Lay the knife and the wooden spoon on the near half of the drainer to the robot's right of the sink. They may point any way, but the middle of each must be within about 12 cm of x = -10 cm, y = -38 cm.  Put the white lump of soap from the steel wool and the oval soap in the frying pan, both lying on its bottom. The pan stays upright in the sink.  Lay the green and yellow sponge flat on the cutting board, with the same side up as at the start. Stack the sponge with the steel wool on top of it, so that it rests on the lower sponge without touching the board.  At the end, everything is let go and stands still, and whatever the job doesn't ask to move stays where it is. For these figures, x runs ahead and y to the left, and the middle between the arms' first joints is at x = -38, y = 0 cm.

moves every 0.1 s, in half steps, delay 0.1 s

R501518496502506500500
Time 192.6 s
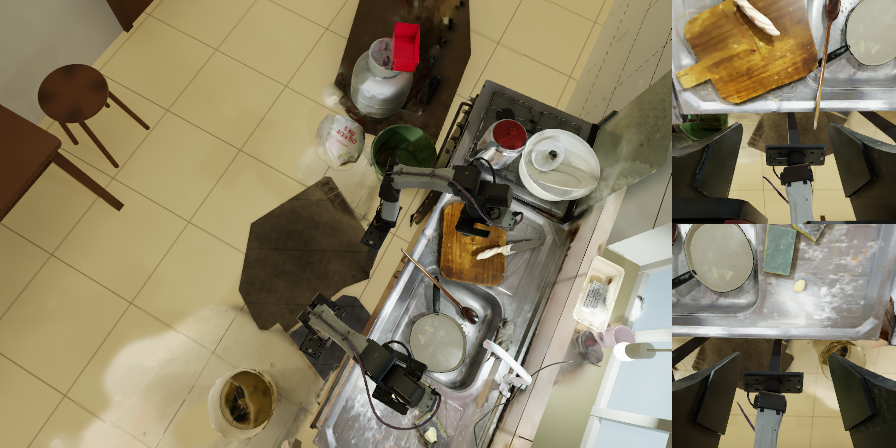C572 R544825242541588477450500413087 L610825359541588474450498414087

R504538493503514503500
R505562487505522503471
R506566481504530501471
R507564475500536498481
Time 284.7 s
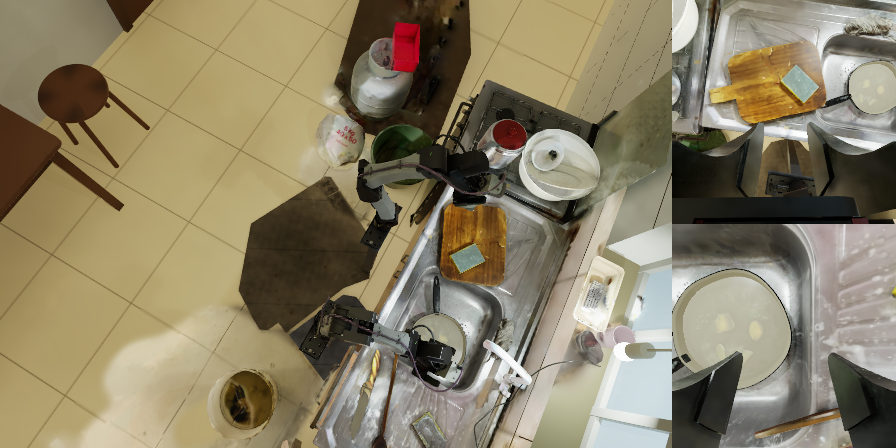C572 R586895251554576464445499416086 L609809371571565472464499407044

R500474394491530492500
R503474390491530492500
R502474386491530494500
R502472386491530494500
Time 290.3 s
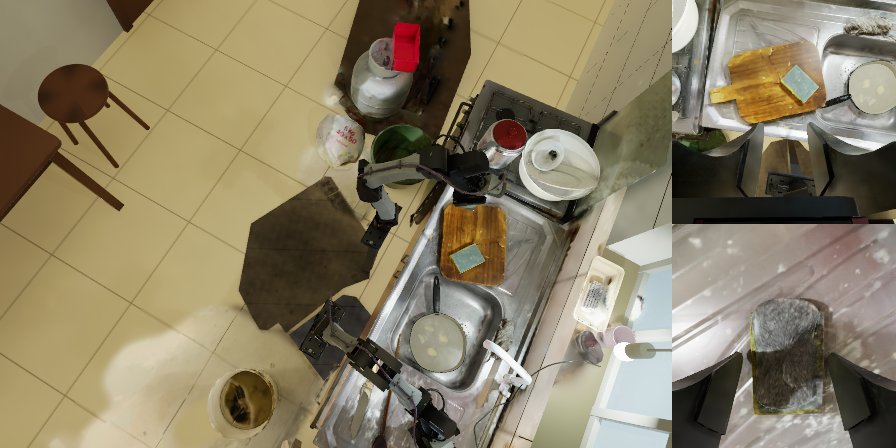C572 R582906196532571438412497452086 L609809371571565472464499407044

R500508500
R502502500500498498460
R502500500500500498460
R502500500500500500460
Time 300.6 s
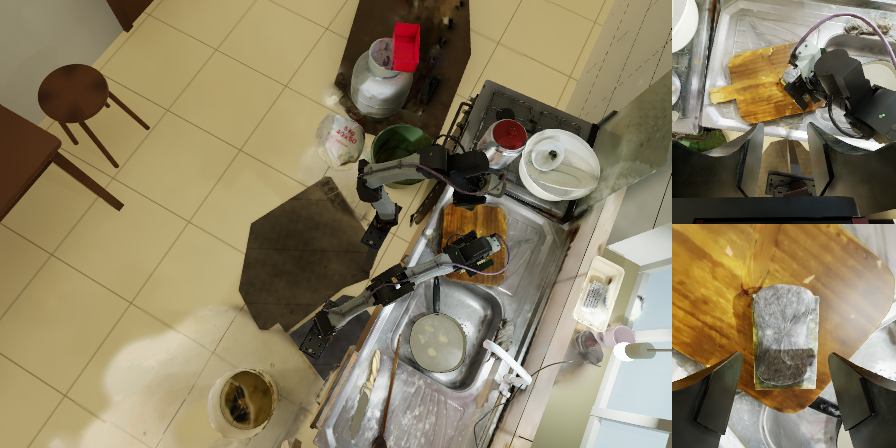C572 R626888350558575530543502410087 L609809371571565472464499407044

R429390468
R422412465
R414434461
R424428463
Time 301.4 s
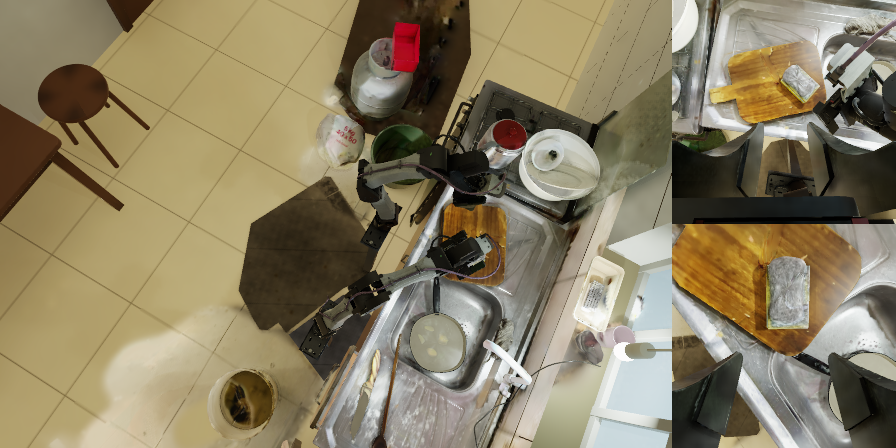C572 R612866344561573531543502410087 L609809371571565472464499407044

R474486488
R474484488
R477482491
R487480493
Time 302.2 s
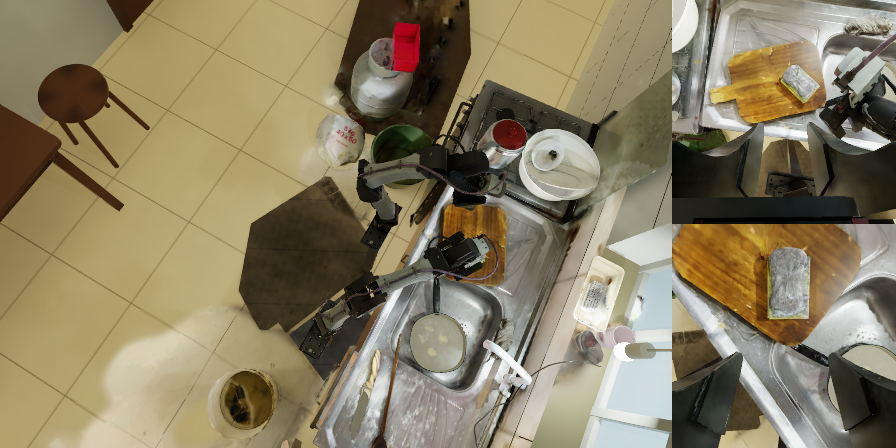C572 R608864343560574531544502410087 L609809371571565472464499407044

R502506500
R502504500
R502504500
R502504500
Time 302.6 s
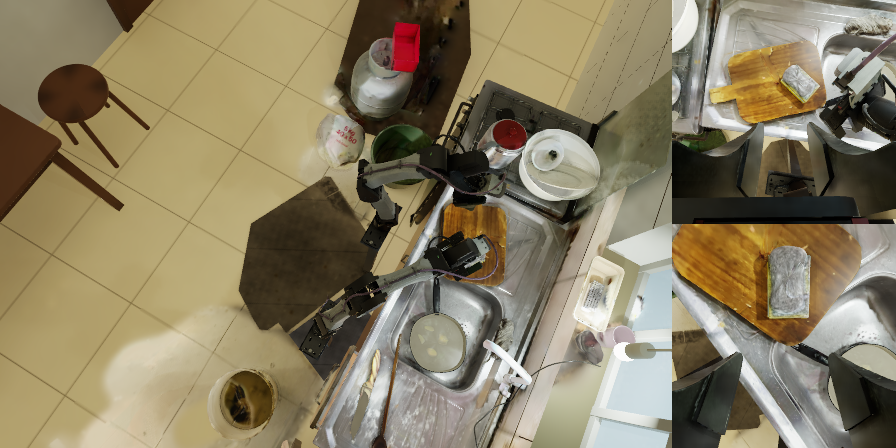C572 R608864343560574531544502410087 L609809371571565472464499407044

R502504500
R502504500
R502504500
R502504500
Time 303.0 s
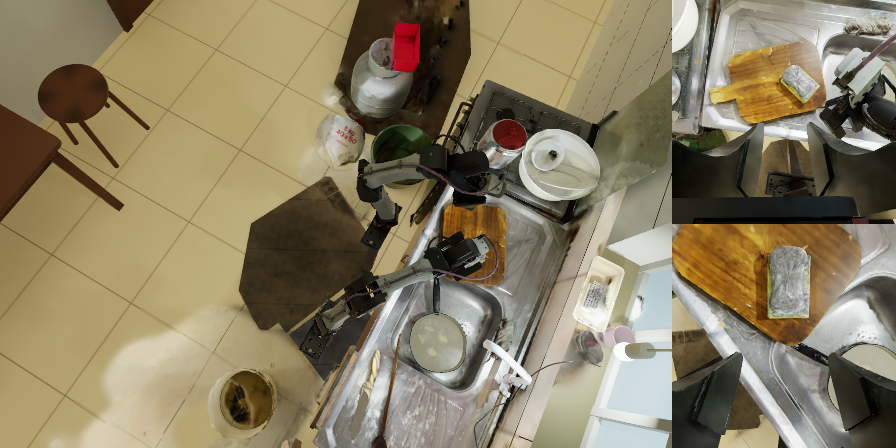C572 R608864343560574531544502410087 L609809371571565472464499407044

R502504500
R502504502
R502504500
hold
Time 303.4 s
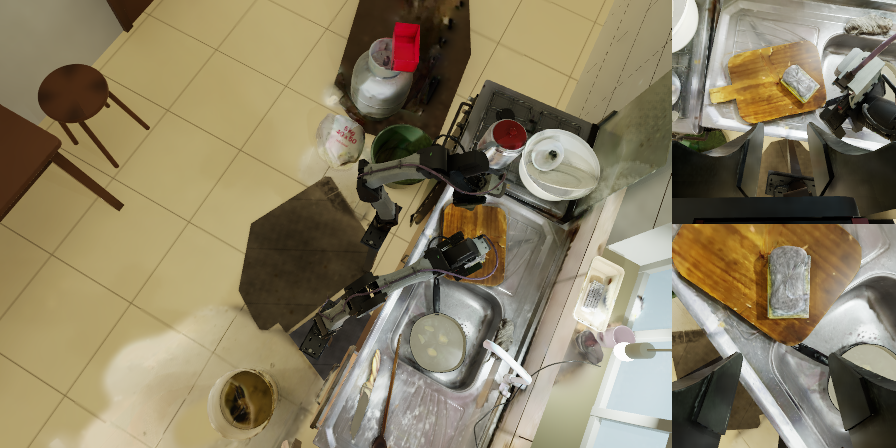C572 R608864343560574531544502410087 L609809371571565472464499407044

R502504500
R502504500
done
